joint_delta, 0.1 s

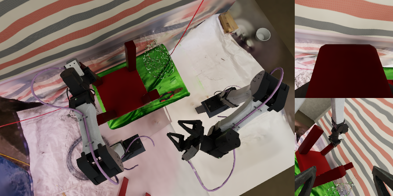R joints 118 89 42 78 78 -85, -5 48 755, 78 61 10, 30 -51 81, 89. L joints 1 84 58 -14 6 -6, 423 296 628, 76 -10 -64, 0 -99 15, 45. Camera 51 138 1387, 15 -8 -99, -44 -90 0

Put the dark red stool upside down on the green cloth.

R500500500500499500501 L496524457554478481455
